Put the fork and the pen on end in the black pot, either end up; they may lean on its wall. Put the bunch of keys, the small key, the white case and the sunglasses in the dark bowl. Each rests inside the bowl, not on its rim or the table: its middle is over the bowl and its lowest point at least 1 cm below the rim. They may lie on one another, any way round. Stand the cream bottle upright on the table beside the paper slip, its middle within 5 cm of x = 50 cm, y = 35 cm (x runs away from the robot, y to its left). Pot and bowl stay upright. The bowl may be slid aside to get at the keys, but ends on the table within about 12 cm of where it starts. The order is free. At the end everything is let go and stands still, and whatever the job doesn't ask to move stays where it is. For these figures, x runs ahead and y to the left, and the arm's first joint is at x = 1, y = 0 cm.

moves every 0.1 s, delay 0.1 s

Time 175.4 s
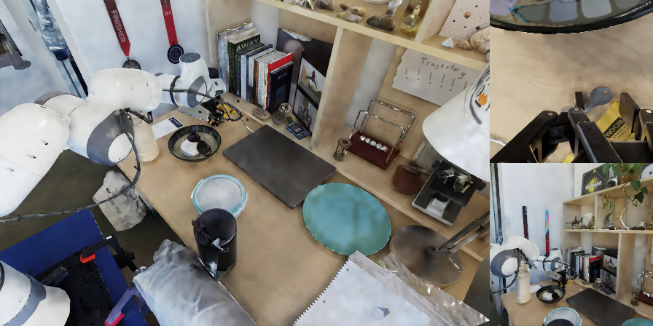C547 R462688490511596524413498548041e409595368

R502517508
R500500500500500500500
R500500500
hold
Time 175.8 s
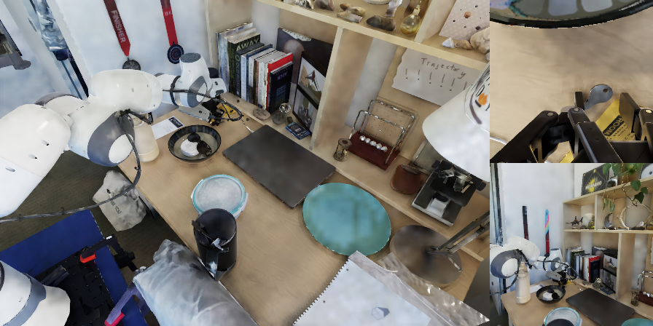C547 R462688490511596524413498548041e408596368

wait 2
R501500499499500499500
R501502500499501498500
R502504500
R502505501
R502507501
R502508502
R503509502
R503510502
R503511502
R503512503
R503513503
R503514504
R504515504
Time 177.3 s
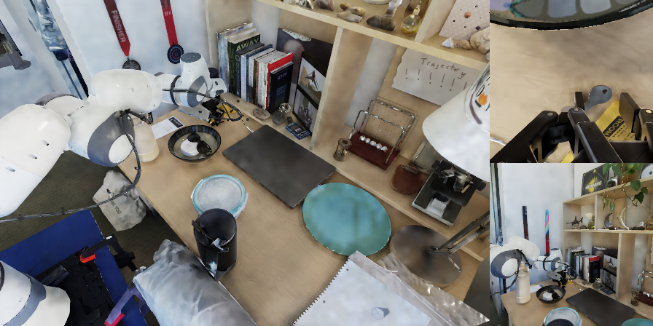C547 R462688490511597524413498548041e408596368

R504516504
R504516504
R503516504
R503517504
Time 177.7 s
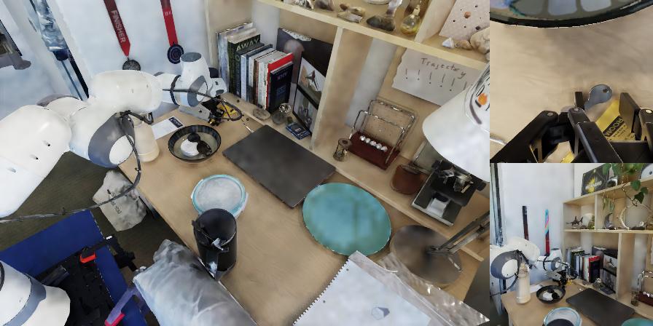C547 R462688490511597523413498549041e408597368

R503517504
R500500500500500500500
hold
hold
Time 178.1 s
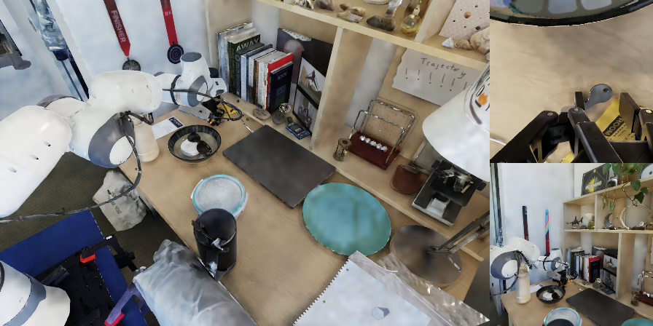C547 R462688491511597523413498549041e408597368

hold
hold
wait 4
R501502500
R500502501
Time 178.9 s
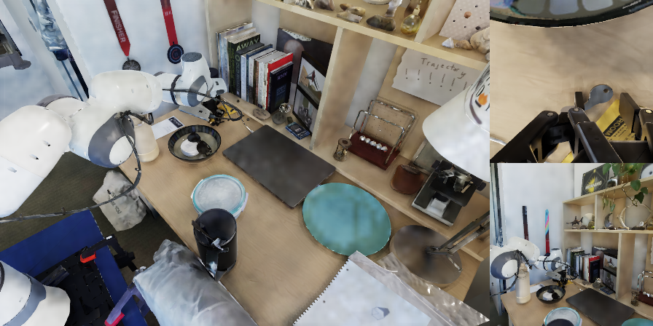C547 R462688490510597523413498549041e408597368

R500502501
R500502501
R500502501
R500502501
R500502501
R500502501
R501516505
R502518505
R502519505
R502519505
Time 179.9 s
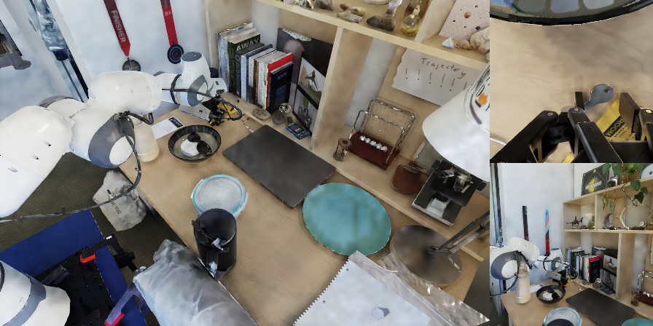C547 R462688490511597523413498548041e408598368

R501519504
R501519503
R501520503500500499500
R500519502
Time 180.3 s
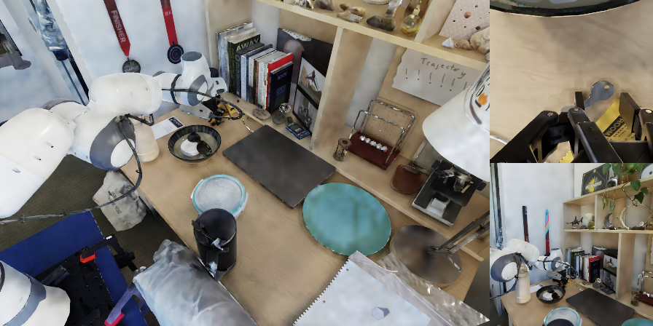C547 R463688491511597523412499548041e407601369

R500520502
R500520501499501499500
R500520501
R500520501e497524501
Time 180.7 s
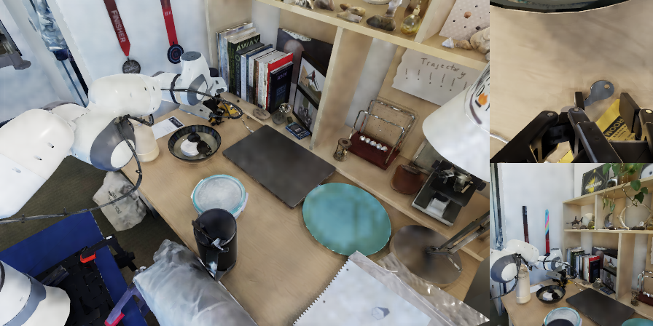C547 R463688491512597522412500548041e407602369

R500520501e497522501
R500520501e498519500
R500520500e499516500
R500520500e500517500
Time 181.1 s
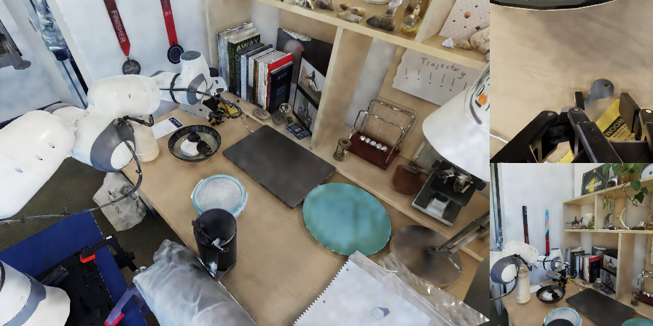C547 R463688492513597522413500549041e406603369

R500520500e500515499
R500520500e500515499
R500520499e500514499
R500520499e501513499
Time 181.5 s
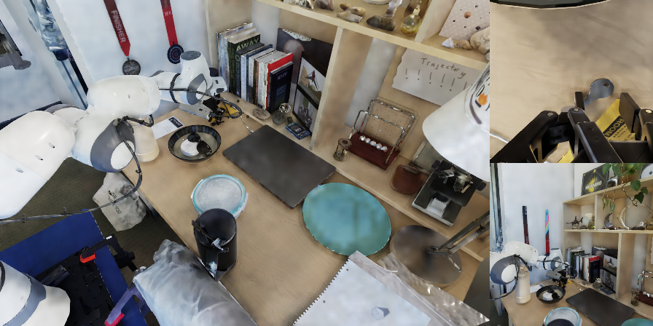C547 R463688492512597522413500549041e406604369

R499521499
R500521499e501513499
R500500500
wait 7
R499502499
R499503498
R498505497
R498506496
R498508496
R498509495
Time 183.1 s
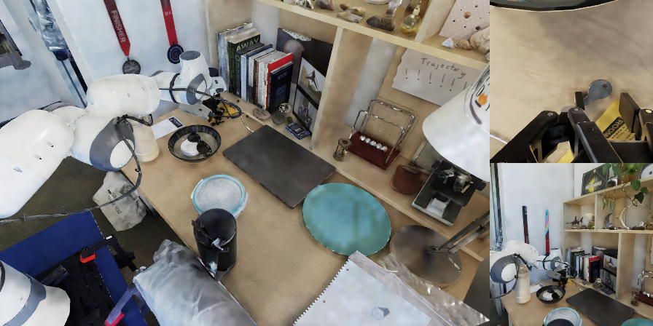C547 R462688492512597522413500549041e406603369

R499511494
R499512493
R499514493
R499515493
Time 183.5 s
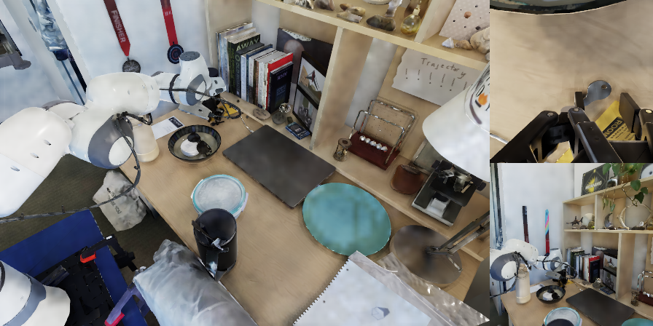C547 R462688492512597523412500548041e406600369

R499516493
R499517493
R499517493
R499517493
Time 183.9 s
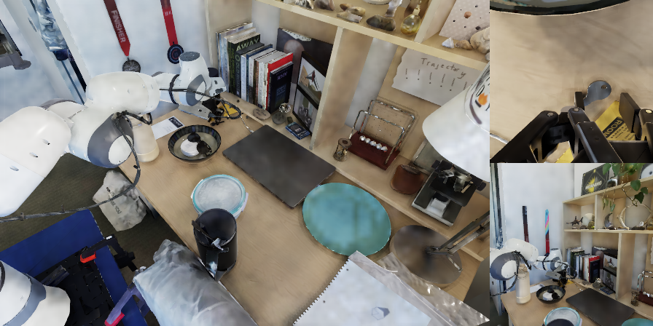C547 R462688492513597523412500548041e406600369

R499517493
R499517493
R499517493
R499517493
R499517493
R499517493
R499517493
R499517493
R499517493
R499517493
R498517492
R498517491
R498517490
R497517489499501501500
R497517489
R497517488
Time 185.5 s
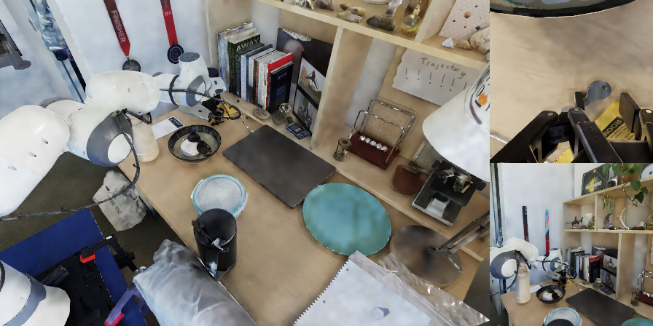C547 R462688492513596524412500548041e407598369

R497517489
R498517489
R498517490
R498517490
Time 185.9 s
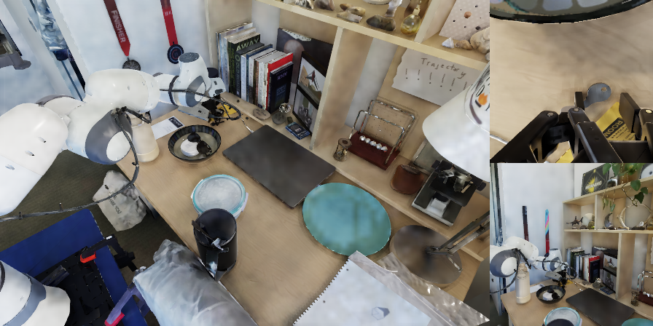C547 R462688491513596524412500548041e407597369

R498517491
R498517491
R498517491
R498517491
R498517491
R499517491
R499517491499501501460
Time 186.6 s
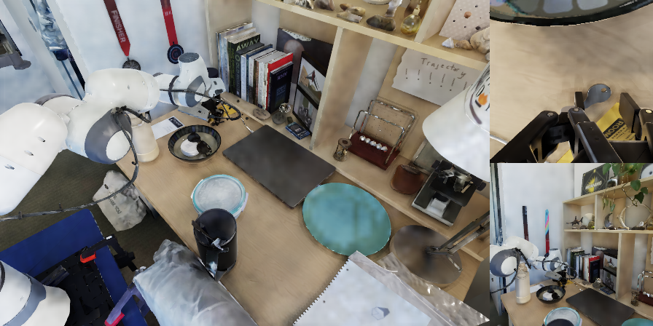C547 R462688491513596524412500548041e407596369

R499517491499501501460
R499517491499501501463
R498516492499501501473
R498516492499501501478
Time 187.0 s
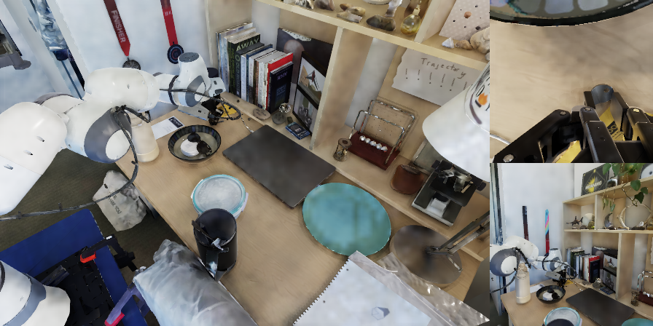C547 R462687491513596524412500548023e407596369

R498516492499501501478
R498516492499501501478
R498516492
R498516492
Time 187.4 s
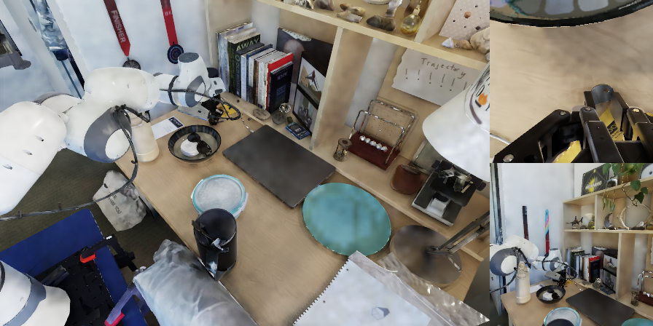C547 R462687491513596524412500548023e407595369

R498516492
R498516492
R498516492
R498516492
R498516492
R499516492
R499516492
R499516492
R499516492
R499516492
R499516492
R499516492
R499511492
R499506492
R499502492
R499497493
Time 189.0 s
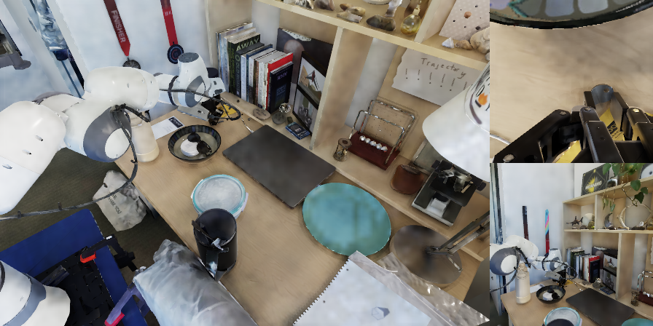C547 R462687490513596524412500548023e407594369

R499491494
R500485495
R501478496
R502472496
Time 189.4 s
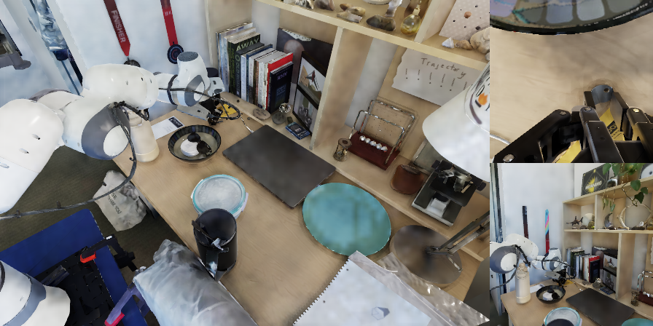C547 R461686490512596523412500547023e407592368

R501468496
R501467496
R500469496
R499472496
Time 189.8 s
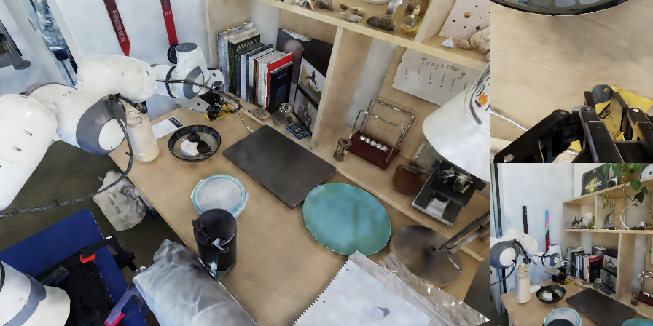C547 R462678490513596523412500547023e407587368

R499481496
R499488496
R499494497
R499497497
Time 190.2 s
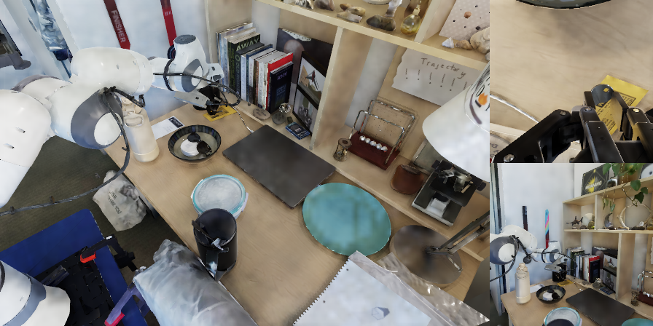C547 R462673489513596523412501547023e406584367

R500497498
R500496498
R500495499
R500495499
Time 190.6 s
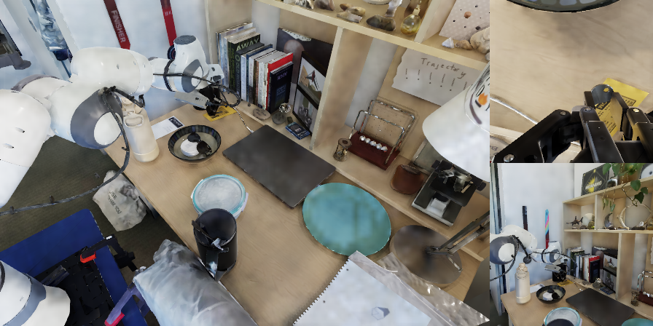C547 R462673489513597523412501547023e406584367

R500494499
R500494500
R500494500
R500495500
R500495499
R500495499
R500495500
R500495500
R500495500
R500495500
R500495500
R500495500
R500495500
R500496500
R499498499
hold
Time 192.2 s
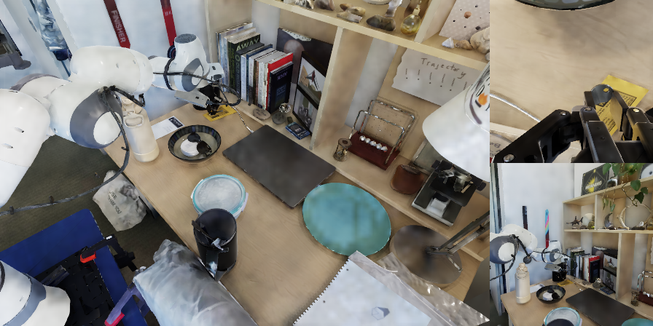C547 R462672489513596523412500548023e407583366

R498500500
R498500500
R498500500
R493497492500505502490
R487494484499508503490
R481488473499513504490
R477483466499517504490
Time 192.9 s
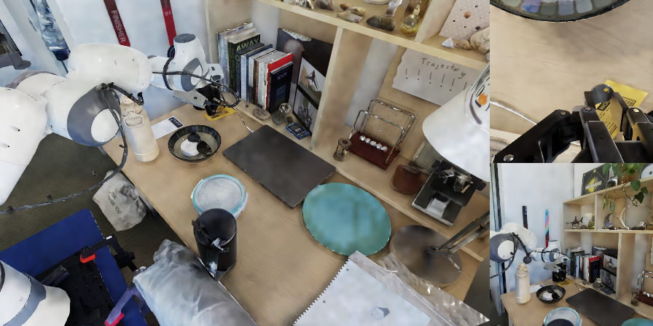C547 R460672486512597521414499552023e406579365

R480484469500515503490
R480484465500517504490
R480484462500520504490
R481486461500523504490
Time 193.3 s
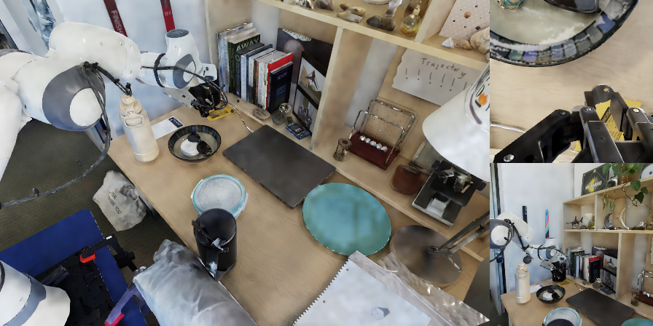C547 R454667476510598516425496567023e404566361

R482486463499524504490
R487489467500524504490
R492493470500525504490
R501503472500525504490
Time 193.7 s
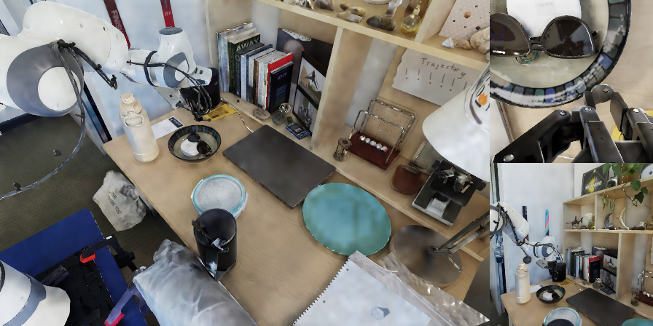C547 R450664466508599512441495581023e401557356

R509511474500525505490
R512519481500520504490
R513522489500515502490
R511521497501510501490
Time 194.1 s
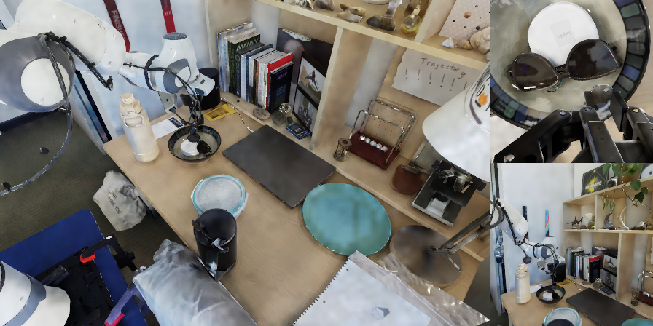C547 R452667457505600508461495592023e400554354

R510520503502508500490
R510517508503506500490
R509516511503504499490
R508515512503503499490
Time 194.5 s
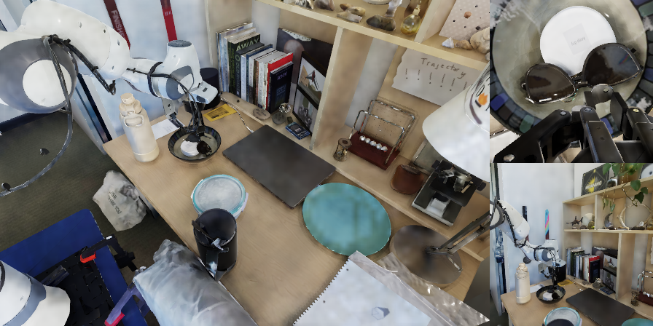C547 R454672453504600506468496595023e401554354

R508515513504502499490
R508515514504501499490
R508515514504501499490
R508514514503501499490
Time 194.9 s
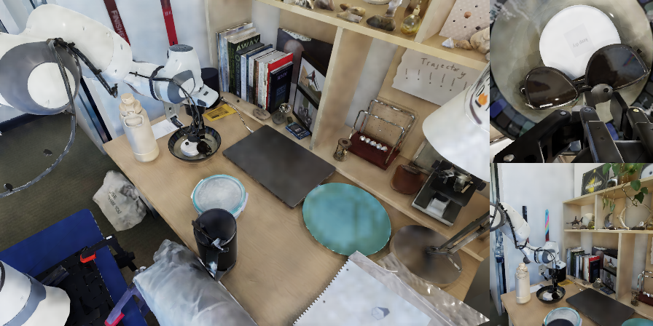C547 R454675453504600506469496595023e402556355

R507512513503501499490
R506512513503501499490
R506512513503501499514
R506511513503501499512
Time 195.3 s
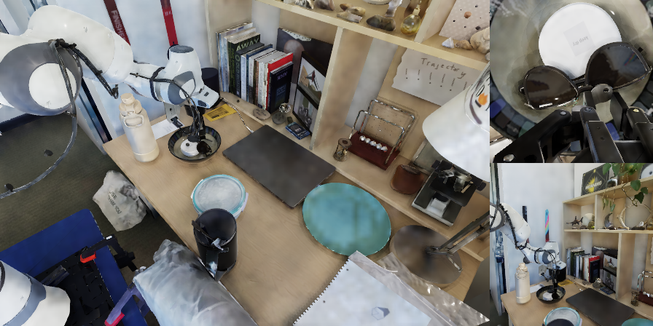C547 R455675453504600506470495595023e402556355

R505511513503501499512
R505510513503501499505
R505509512
R505509512
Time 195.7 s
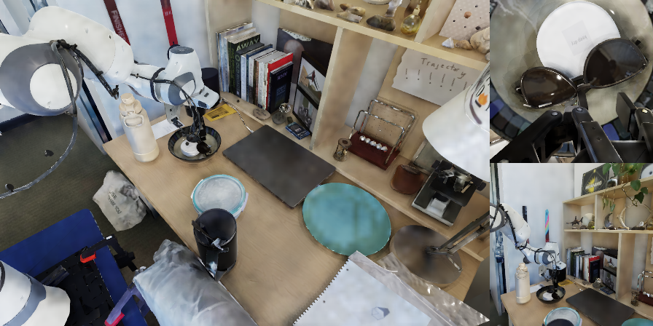C547 R455676453504600507470495595035e402556355

R505509512
R505509512
R505509512
R505508511
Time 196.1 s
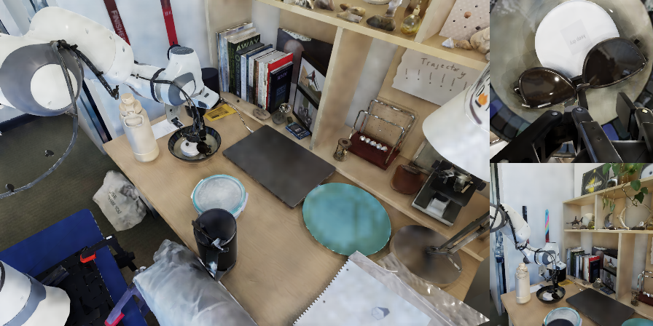C547 R455676454504600507470494595035e402557356

R504506509
R504503508
R503499506
R503495505
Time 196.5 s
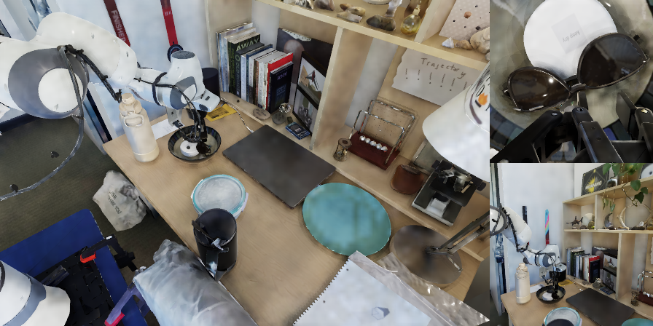C547 R455679455504600508471493595035e403559357

R502494504
R502494504
R502494503
R502494503
R501495503
R501495503
R501495503
R501495503
R501495503
R501495502
